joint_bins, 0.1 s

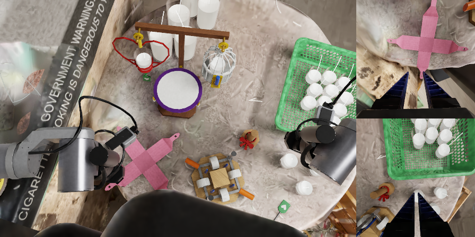R joints -79 -69 99 -102 -60 46 -14, 415 -281 105, 34 -4 -94, -12 -99 0, 11. L joints -22 66 -51 -137 38 82 47, 213 223 95, 15 -2 -99, -48 -88 -5, 41. Camera 138 7 914, 30 9 -95, 27 -96 0

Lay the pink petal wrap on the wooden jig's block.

128 128 128 128 128 128 128 26 130 126 129 128 127 130 132 98
